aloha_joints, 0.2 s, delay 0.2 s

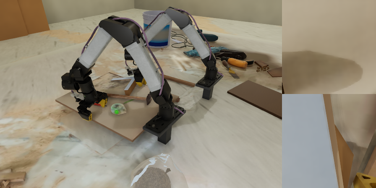R joints 26 129 83 -48 -17 15, 323 -25 74, -18 23 -96, 15 -95 -26, 43. L joints 24 120 69 -44 12 19, 317 337 74, 1 -23 -97, 10 -97 23, 89. Camera -366 872 649, 53 -69 -49, -79 -62 0
[0.417, 2.091, 1.200, -0.762, 0.215, 0.325, 0.95, 0.447, 2.249, 1.446, -0.839, -0.292, 0.267, 0.45]

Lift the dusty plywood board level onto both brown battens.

[0.203, 1.954, 1.077, -0.762, 0.354, 0.144, 0.93, 0.369, 2.131, 1.385, -0.816, -0.421, 0.125, 0.42]
